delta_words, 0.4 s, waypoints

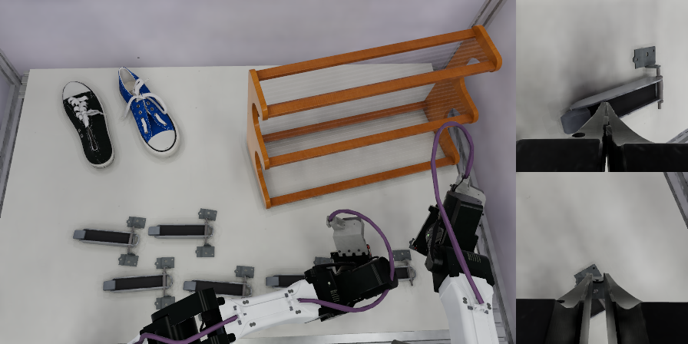R 392 906 269, 31 78 55, 88 -1 -47, 14. L 276 971 213, 47 67 58, 84 -53 -7, 0. Camera 1003, 3 91 42, 100 -4 0

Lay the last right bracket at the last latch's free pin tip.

R left 17 down 6 near 84 tipaway 2 ccw 29 tipright 1 close 14 L left 4 down 8 near 2 tipnear 1 cw 1 tipleft 2
